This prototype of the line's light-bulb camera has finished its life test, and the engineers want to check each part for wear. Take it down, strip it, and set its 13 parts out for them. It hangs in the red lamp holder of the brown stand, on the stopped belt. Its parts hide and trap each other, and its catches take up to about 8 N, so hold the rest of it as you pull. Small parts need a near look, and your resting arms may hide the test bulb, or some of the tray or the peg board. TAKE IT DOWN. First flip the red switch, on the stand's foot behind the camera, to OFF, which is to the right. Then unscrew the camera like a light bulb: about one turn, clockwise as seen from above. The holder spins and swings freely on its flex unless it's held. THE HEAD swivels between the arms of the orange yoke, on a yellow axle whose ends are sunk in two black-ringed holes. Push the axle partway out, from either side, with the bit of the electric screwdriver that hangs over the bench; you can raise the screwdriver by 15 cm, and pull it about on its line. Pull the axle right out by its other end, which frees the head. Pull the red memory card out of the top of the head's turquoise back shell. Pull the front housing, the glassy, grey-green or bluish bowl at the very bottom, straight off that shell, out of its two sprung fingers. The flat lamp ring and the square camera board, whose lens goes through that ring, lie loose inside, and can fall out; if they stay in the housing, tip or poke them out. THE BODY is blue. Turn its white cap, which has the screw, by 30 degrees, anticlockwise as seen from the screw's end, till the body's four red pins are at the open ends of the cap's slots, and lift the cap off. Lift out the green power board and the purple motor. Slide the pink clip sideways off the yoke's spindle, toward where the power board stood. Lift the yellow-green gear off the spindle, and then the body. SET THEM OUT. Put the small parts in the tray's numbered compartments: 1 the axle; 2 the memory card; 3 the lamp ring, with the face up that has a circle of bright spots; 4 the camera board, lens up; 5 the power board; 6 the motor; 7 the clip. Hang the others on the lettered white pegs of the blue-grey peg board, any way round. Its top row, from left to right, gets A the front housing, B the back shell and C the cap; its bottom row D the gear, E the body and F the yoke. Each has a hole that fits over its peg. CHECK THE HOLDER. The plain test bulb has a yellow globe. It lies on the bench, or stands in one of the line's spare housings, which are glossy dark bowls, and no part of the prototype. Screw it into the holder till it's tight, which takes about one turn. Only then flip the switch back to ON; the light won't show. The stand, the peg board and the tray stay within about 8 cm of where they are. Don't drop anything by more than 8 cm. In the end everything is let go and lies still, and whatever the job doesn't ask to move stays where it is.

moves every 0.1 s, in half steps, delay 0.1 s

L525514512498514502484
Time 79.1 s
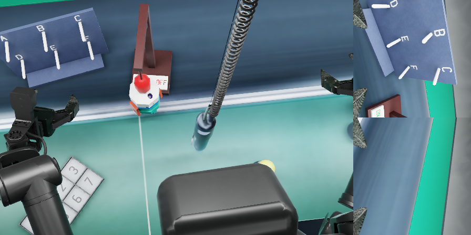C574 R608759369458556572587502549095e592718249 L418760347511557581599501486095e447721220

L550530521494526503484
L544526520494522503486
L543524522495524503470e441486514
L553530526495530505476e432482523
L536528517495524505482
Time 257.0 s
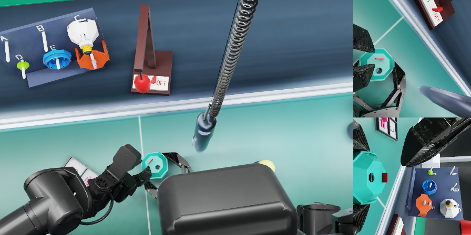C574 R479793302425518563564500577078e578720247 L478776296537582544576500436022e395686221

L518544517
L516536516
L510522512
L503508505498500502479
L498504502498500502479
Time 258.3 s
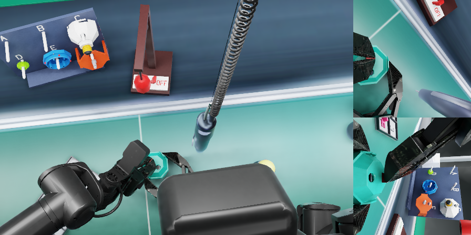C574 R479793302425518563564500577078e578720247 L482784300537582544576500435002e401694224

L498488498
R501502504 L500486500
R503502505 L500472500
R503502505 L500460500
R503502505 L502472500
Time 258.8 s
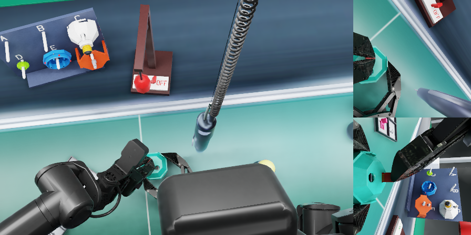C574 R479793302424518563564501577078e578720247 L482780299537582543576499435002e399693224

L501488508
R499500496 L501496506
R499500496 L501496506
L501496506
L501496506
L501496506
L501496504
L501498504
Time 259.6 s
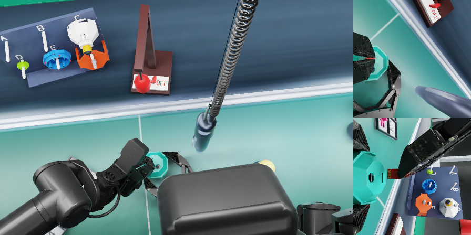C574 R480793303425518563564500576078e578720247 L482778299537582543576500435002e398692224

hold
hold
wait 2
R500486500 L471506492497502495499
R500472500 L444512484491502489499
R500464502 L426520480491500493499
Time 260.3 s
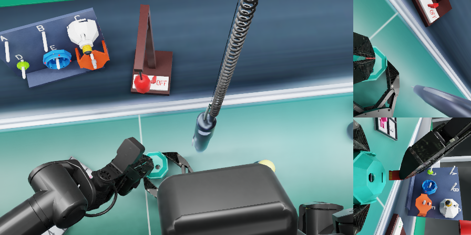C574 R479791302425518563564500577078e580720247 L480777299541581542575496434002e397688223

R489454494505494509490 L428522478491500493499
R477440489508490513490 L429522474489500490499
R473442488508490513490 L428524478489498492499
R469442488510490516490 L430522478489496492499
R464444483510490516490 L431520476489496492499
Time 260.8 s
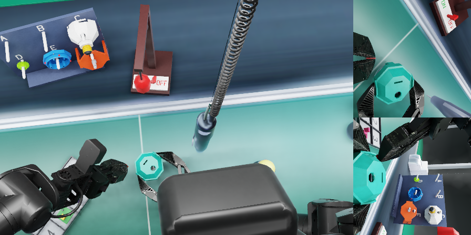C574 R475779299420509559559502581078e586719249 L463781295549580536575484435002e389675221

R462448483508490513490 L430520478491496493499
R462444483510490514490 L432518478491496493499
R462438483512490514490 L429518476491496493499
R464442483510492514490 L430516478491496493499
R480466495505496509490 L430516478491496493499
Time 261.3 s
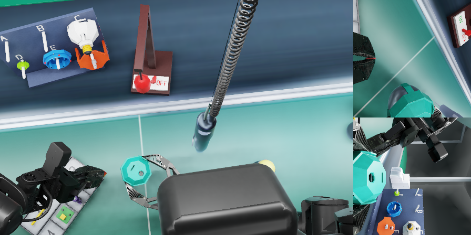C574 R467766293414494551551500586078e583719250 L446785291554578531574472439002e387667220

R492486503 L428514478491496493499
R497496504 L430512478491496493499
R497496504 L430512478491496493499
R497496504 L428512478491494493499
R497496504 L432512478491494493499
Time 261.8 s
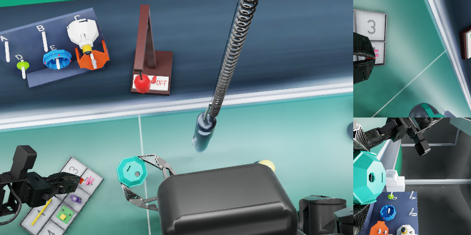C574 R465763293414492550550501587078e582720250 L429787286560575528573462444002e387666220

R498498502 L446522480491494491499
L455526488491494491499
L465524493493496491499
L470518498495496493499e515540494
L476516499495496495499
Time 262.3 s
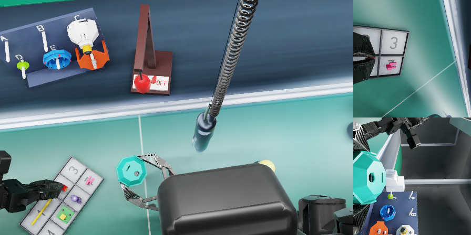C574 R465763293414492550550501587078e582720250 L418792282565572524572452449002e389673219

L486508500
L494510501
L498512502
L500516500
L502514498
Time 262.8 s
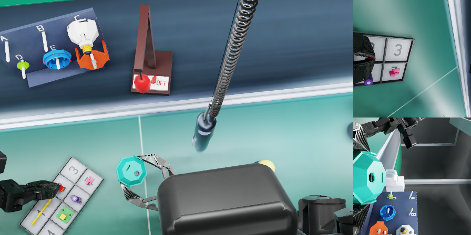C574 R465763293414491550550501587078e582720250 L415795282566571524572450451002e391679219

L502514498
L500514498
L502508500500500500521
L502502500500500500521
L500500498500500500517
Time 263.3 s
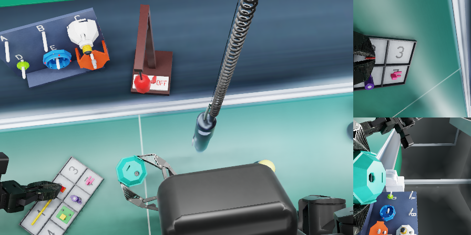C574 R465763293414491550550501587078e582720250 L415798282566571524572450451010e393682219

L500500498500500500507
hold
hold
hold
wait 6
R500500500529504484490 L492472497
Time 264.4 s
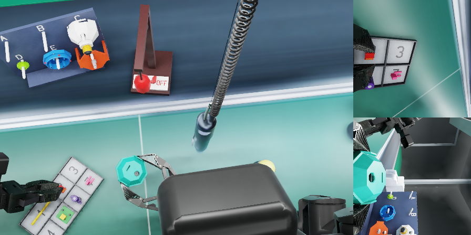C574 R465763293414491550550501587078e582719251 L415798282566571524572450451022e392680219

R500500500557506468490 L484444496
R503496506564506462490 L494432497503514508500
R507496509564508462490 L515432496506526515500
R505494505537504479490 L518458499505518509500
R504496503531502482490 L532470500503516508500
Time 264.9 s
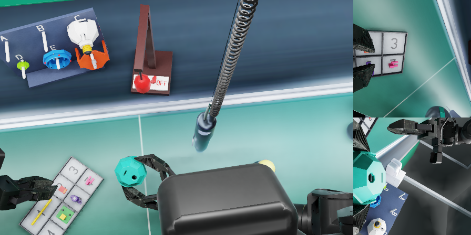C574 R465763293414492550547448572078e587718253 L415784282564574520570456443022e386665220

R502502500544504474490 L552468505505522511500
R502498500540504477490 L551464509505522509500
R502498498537504479490 L553466511505518509500
R502498500544506476490 L559466514506520513500
R502500498542504476490 L562462517507522511500
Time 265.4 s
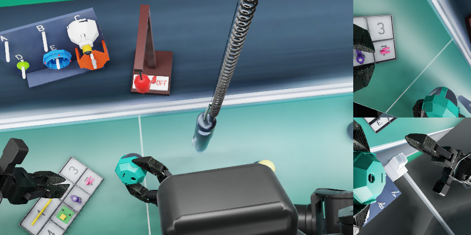C574 R465763294414491550534417545078e590717253 L426777282559580512563464431022e384656223

R501500494540504475490 L562460517507522509505
R503502496542504474490 L562462519509520511505
R501500496542504476490 L562462519509520511500
R501500496542504476490 L562458519509522511524
R499500496544506474490 L564454521511522510523
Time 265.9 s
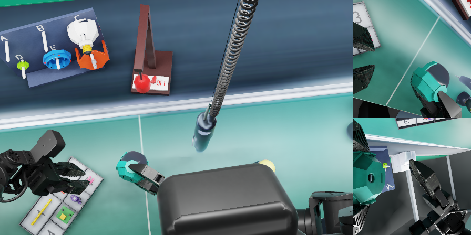C574 R465763294414491550514401506078e590718253 L441769285551586506552474419029e384653225

R500502498542506476490 L562456521511520510517
R499502496542504476490 L558456518509520509528
R500502498544504474490 L560452518509520509523
R500500500540504477490 L554456520511518508517
R500500500524502487490 L540468516508512503507
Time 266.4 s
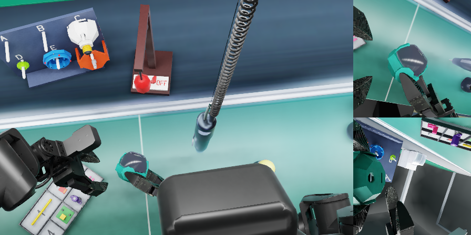C574 R465763293414492550490406467078e586719252 L455759287542591503539485409066e386664225

R500500500520502489490 L527478510504510503514
R502500502522504487490 L525478510505510505513
R500498500520502489490 L527478508505508505510
R500498500515502492490 L523482507504508503500
R502498502513502494490 L517486506504506503500
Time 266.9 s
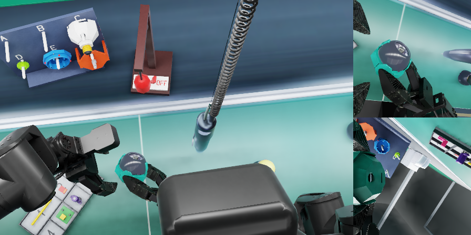C574 R465763293414492550479416450078e583719253 L462754289538592503531490406082e388672229

R500500502511502493490 L513488506504504503500
R502498502511502493490 L516486504502506502500
R502496502513502496490 L513488506502506502500
R502498502513502496490 L515488506504506503500
R500500502507502495490 L510492503
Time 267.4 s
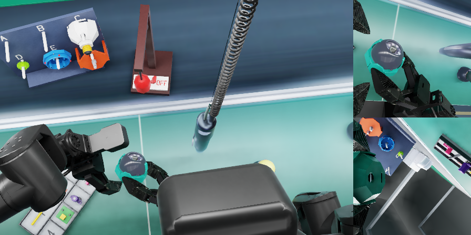C574 R465763293414491550474423442078e582719253 L465751289536593503527492404082e390675232

R500498500531504482490 L506494503
R502494502557506468490 L499498504
R502500502566506463490
R501498504566504463490
R501498506566506463490
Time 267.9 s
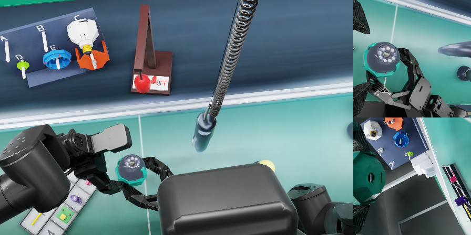C574 R465763292414492550456461419078e578719256 L466751290536593503526493404082e390676233

R503496508566506465490e515488534
R505498511537504481490e516494516
R506494515508504497490
R504496503
R504496501
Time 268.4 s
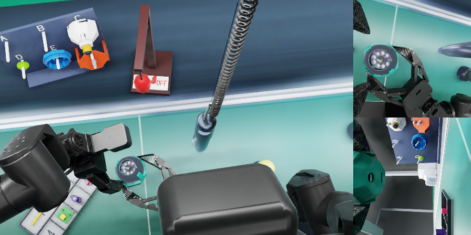C574 R464763293414492550450500413078e579717262 L466751290536593503526493404082e390676233

R504498503
hold
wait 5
L508518497
L519538493500502498500
L521546491
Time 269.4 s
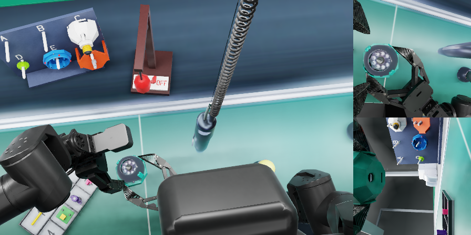C574 R465763293414492550450500414078e579717262 L467753290536593504526494404082e391677233

L515544492
L515542496
L517540496
L510524497500500500468
L504508499500500500468
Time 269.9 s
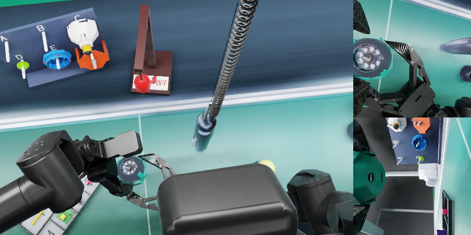C574 R465763293414491550450500414078e579717262 L471763289536593503525493403080e393683234

L500502500500500500474
L500500500500500500483
L498500500500500500483
L498500500500500500482
L498494500
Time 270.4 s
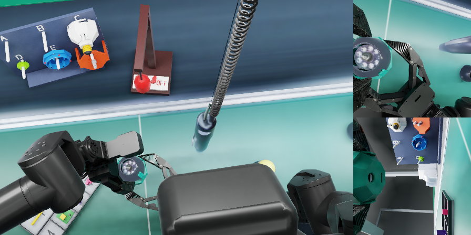C574 R465763293414492550449500414078e579717262 L471763289537593503525493403069e394683234

L498488500
L498482502
L497480504
L497480506
L497480504
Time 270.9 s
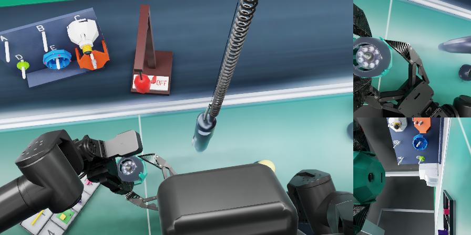C574 R465763293414491550450499414078e579717262 L471760289537593502525493403069e393682234

L497476504
L497472504
L497470506
L497470506
L499482506
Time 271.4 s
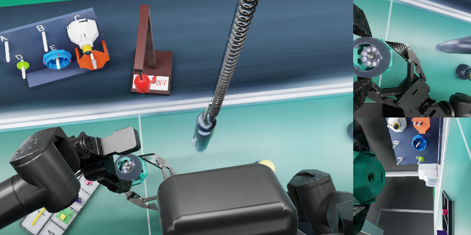C574 R465763293414492550449500414078e579717262 L470755289537593502525493403069e392680235

L499492504
hold
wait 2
L500484500
L500470500
L495466507508484497490
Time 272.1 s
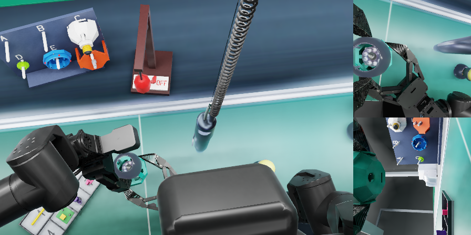C574 R465763293414492550449500414078e579717262 L470751289537593502525493403069e392680234

L492470513515470496490
L484480512515466494490
L479484517513466494490
L466492524513464494490e513520437
L463494531515464494490e513516437
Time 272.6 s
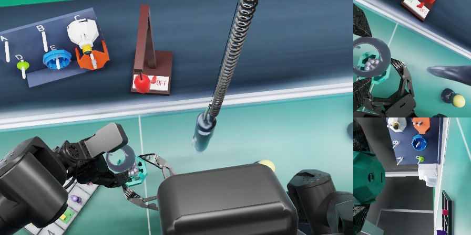C574 R465763293414492550449500414078e579717262 L466744295537590524549503413069e394685224

L446500537513464496490
L444504541513466496490
L462504523508478497490
L465506521506482497490
L450506537513476496490e509500463
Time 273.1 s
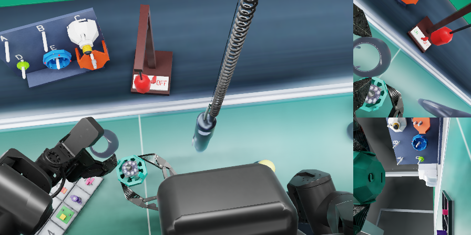C574 R465763293414492550449500414078e579717262 L456744304531585543570510429069e399689210

L451508532510478497490e507498467
L450510525508480497490
L444506537513476496490
L443508532511476495490
L443506532511478495490
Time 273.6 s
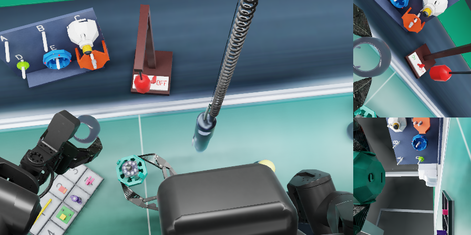C574 R465763293414492550449500414078e579717262 L443744314524578558583514446069e402691202

L438506536513478496490
L439506532513480496490
L439506530513480496490
L435504533515478494490
L439504530515478494490
